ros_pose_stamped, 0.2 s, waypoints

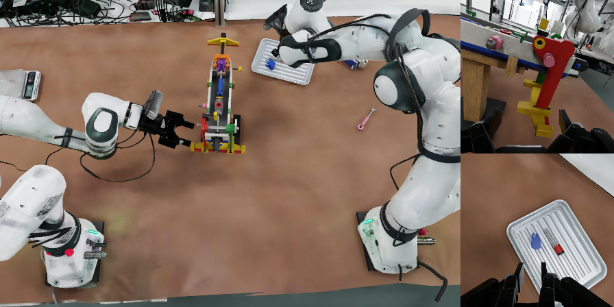R 669 -221 145, 29 12 -95, 64 -76 11, 29. L 306 122 165, -20 -93 -31, -94 10 33, 84. Camera -271 20 1221, 43 -2 -90, -4 -100 0
right_pose: {position: {x: 0.6689, y: -0.2209, z: 0.1453}, orientation: {x: -0.925, y: -0.345, z: -0.161, w: 0.003}}
right_gripper: {position: 0.0288}
left_pose: {position: {x: 0.3065, y: 0.1220, z: 0.1649}, orientation: {x: 0.611, y: -0.533, z: 0.281, w: 0.514}}
left_gripper: {position: 0.0835}

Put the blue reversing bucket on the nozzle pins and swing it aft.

right_pose: {position: {x: 0.6892, y: -0.2198, z: 0.1144}, orientation: {x: -0.933, y: -0.332, z: -0.131, w: 0.038}}
right_gripper: {position: 0.0295}
left_gripper: {position: 0.0840}
